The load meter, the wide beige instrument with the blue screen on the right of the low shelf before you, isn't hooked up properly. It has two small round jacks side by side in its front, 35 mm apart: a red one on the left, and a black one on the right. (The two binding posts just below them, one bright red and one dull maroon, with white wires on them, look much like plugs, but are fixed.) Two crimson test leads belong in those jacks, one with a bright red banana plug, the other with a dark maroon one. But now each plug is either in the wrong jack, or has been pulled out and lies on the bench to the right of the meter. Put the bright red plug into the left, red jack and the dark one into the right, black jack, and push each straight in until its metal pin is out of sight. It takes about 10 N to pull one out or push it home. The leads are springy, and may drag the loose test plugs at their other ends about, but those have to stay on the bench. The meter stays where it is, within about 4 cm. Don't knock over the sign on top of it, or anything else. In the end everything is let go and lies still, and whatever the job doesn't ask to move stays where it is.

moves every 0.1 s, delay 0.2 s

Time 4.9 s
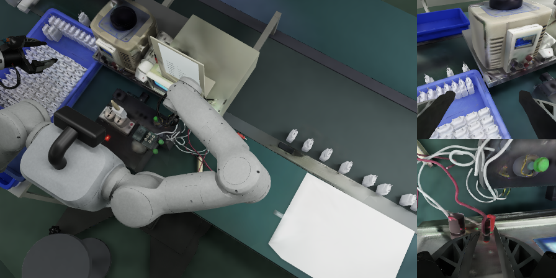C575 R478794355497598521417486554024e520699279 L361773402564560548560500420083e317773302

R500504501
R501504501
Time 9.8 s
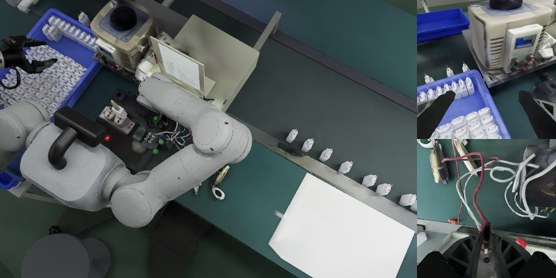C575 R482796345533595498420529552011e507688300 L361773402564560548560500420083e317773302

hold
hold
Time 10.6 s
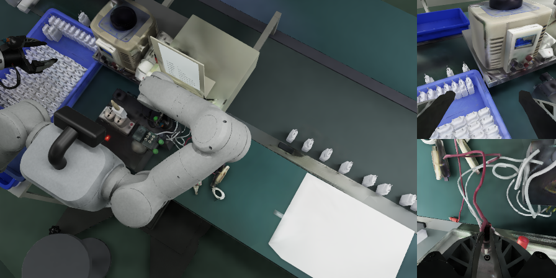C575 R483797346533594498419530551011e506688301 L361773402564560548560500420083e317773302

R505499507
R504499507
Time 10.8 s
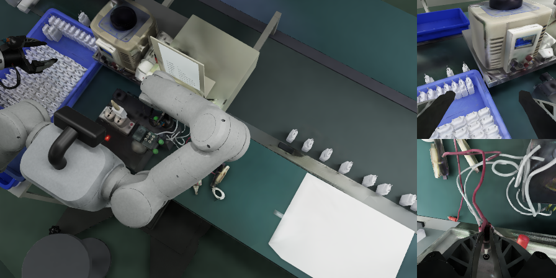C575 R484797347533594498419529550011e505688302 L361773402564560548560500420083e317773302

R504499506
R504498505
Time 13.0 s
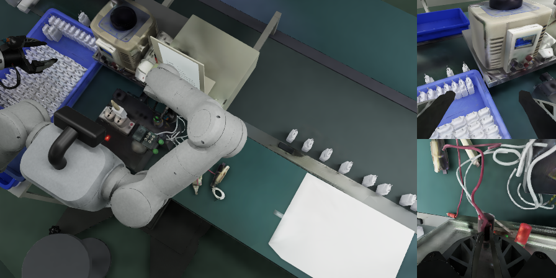C575 R486797351532595496418530549011e504687304 L361773402564560548560500420083e317773302

R501500502501500500512
hold
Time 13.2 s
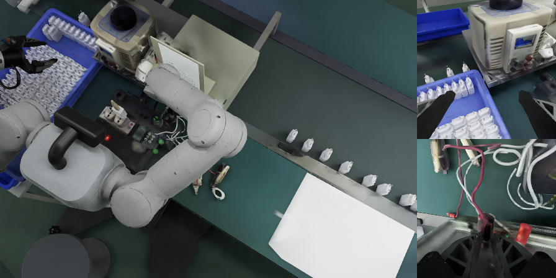C575 R486797351532595496418530549018e504687304 L361773402564560548560500420083e317773302

R498501498
R499500499
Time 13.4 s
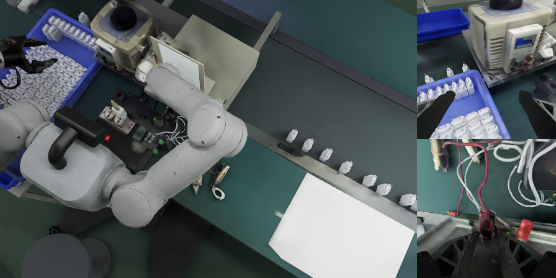C575 R487797352532595496418530549024e504687304 L361773402564560548560500420083e317773302

hold
R498496500
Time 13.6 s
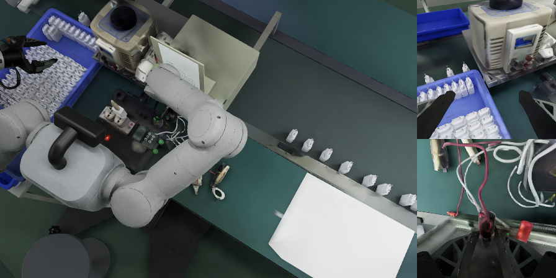C575 R486797351532595496418530549024e504687304 L361773402564560548560500420083e317773302

R497492500
R497487501
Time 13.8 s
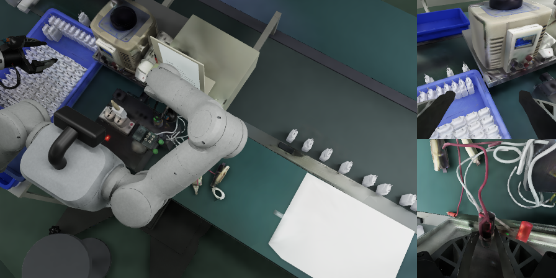C575 R486797351532595496418529549024e504687303 L361773402564560548560500420083e317773302

R496484501
R500482495501503501505
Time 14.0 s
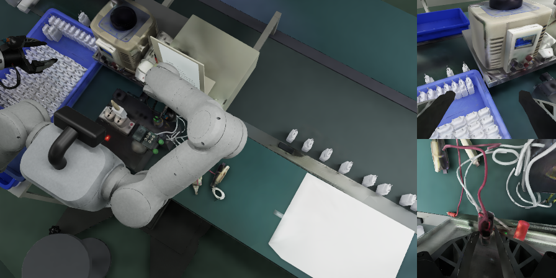C575 R485795351532595496418529549024e504686303 L361773402564560548560500420083e317773302

R505481489503506503505
R511479482505510506500
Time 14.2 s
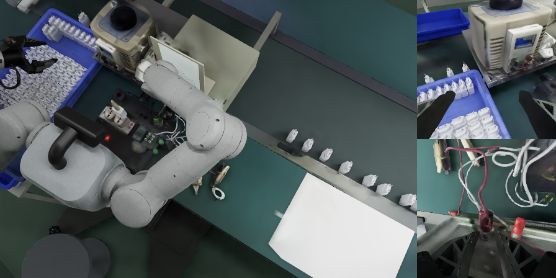C575 R485792351531595496418529550025e504685301 L361773402564560548560500420083e317773302

R515478476506512507500e515492447
R518478475506513507500e513496442
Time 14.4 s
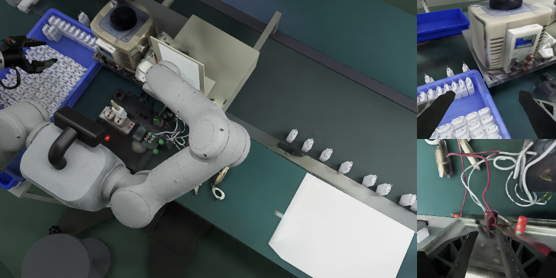C575 R486788348528596497420525555029e506683295 L361773402564560548560500420083e317773302

R519478476506514507500
R521480478507514507500
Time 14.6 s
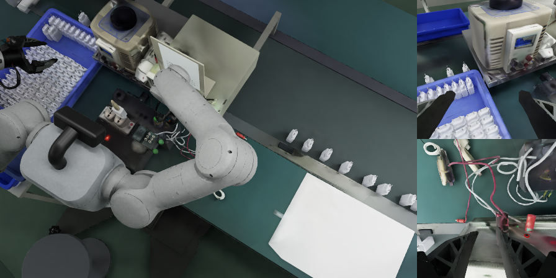C575 R489784343522598498424518563029e509683284 L361773402564560548560500420083e317773302

R521480480508514507500
R523481482507514507500
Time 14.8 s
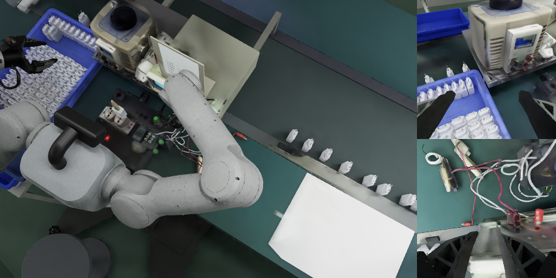C575 R493779339517599501430511571029e512684272 L361773402564560548560500420083e317773302

R525480485507513508500e501519451
R526481488507513508500e497518457
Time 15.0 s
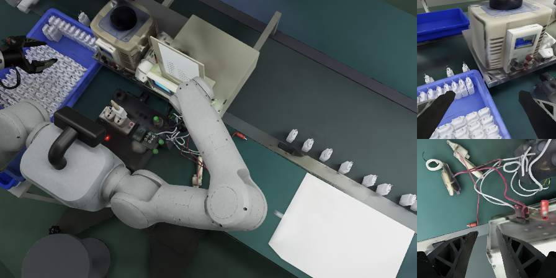C575 R497776334512599504437504578029e514689260 L361773402564560548560500420083e317773302

R528480490507514508500
R520485490506512507500
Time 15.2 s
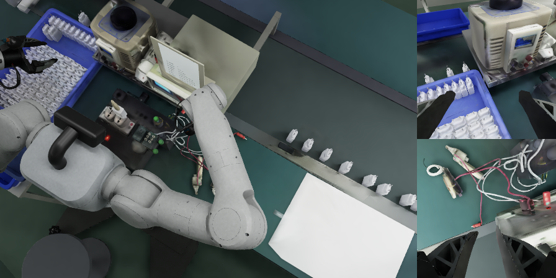C575 R502772331506599508444497583029e515694250 L361773402564560548560500420083e317773302

R513488490505510505500e496517476
R506494494503505503500e495503487
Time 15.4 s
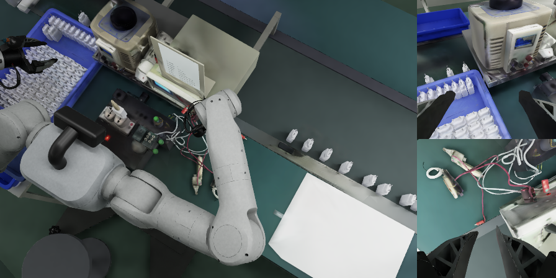C575 R507768329502599512453491588029e515699243 L361773402564560548560500420083e317773302

R504497499
hold
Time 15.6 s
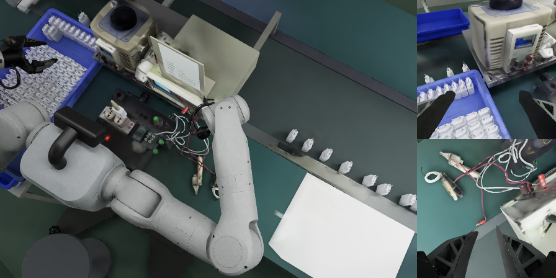C575 R509767327499599515458486590029e515702239 L361773402564560548560500420083e317773302

hold
hold
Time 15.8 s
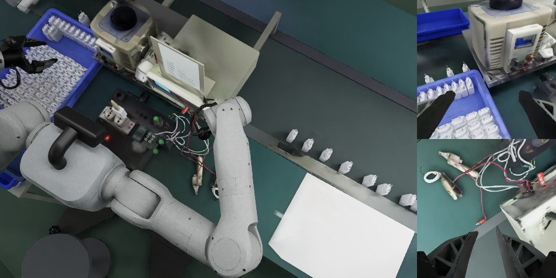C575 R509766327499599515459486590029e514702238 L361773402564560548560500420083e317773302

hold
R500502499499501501500e499497502
R498508500497504505500e499492505
R497516500495507509500e500487511
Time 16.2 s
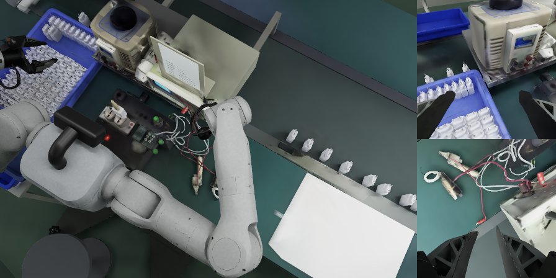C575 R509766327499599515459486590029e514701238 L361773402564560548560500420083e317773302

R497524501493510512500e500483517
R498531502492514515500e501480525
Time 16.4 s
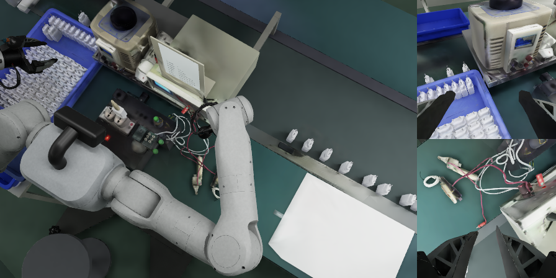C575 R508768327494599513463486592029e514699240 L361773402564560548560500420083e317773302

R502537504491518515500e501479533
R507542505490521514500e502481541
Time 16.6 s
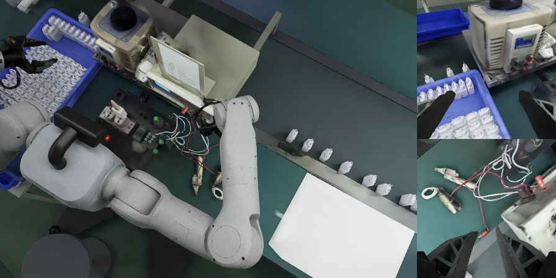C575 R507773328485598510472486595029e514696244 L361773402564560548560500420083e317773302

R513546508490523511500e503485549
R520551510490524508500e503491555
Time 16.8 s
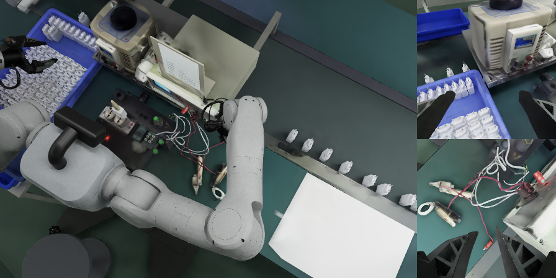C575 R507780330475597507486489598029e514691251 L361773402564560548560500420083e317773302

R525555511491523504500e503498560
R530559510492522500500e502506561
